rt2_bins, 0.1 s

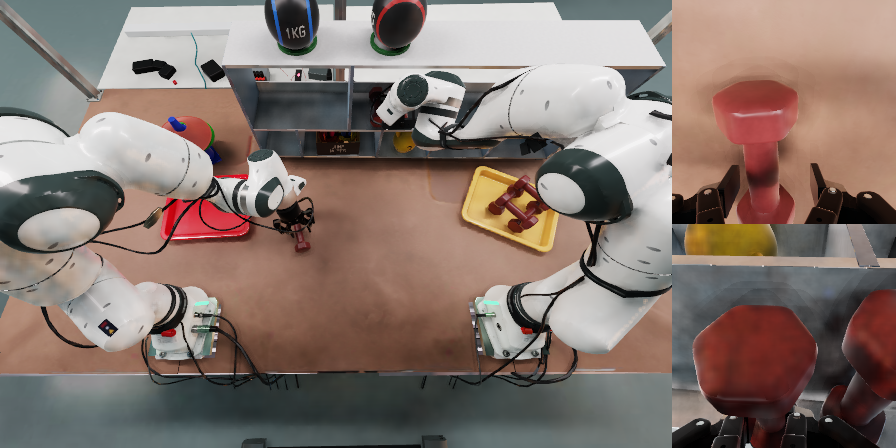R 693 -197 222, 67 -10 -73, 4 99 -11, 27. L 257 156 35, -28 -20 -94, 28 -95 12, 63. Camera -46 20 935, 35 1 -94, 0 -100 -1

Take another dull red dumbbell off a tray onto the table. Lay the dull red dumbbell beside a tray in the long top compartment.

0 128 128 127 128 128 128 255 128 128 128 128 128 128 73
